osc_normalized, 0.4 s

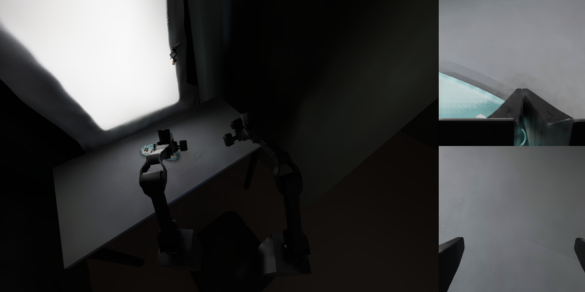R 539 7 131, 51 49 -71, 60 -79 -12, 86. L 525 368 37, 68 13 -72, 20 -98 0, 0. Camera -112 38 863, 62 4 -78, 5 -100 -1

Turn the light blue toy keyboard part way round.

[0.000, 0.000, 0.000, 0.000, 0.000, 0.000, -1.00, -0.061, 0.019, 0.039, 0.001, -0.004, 0.000, 1.00]
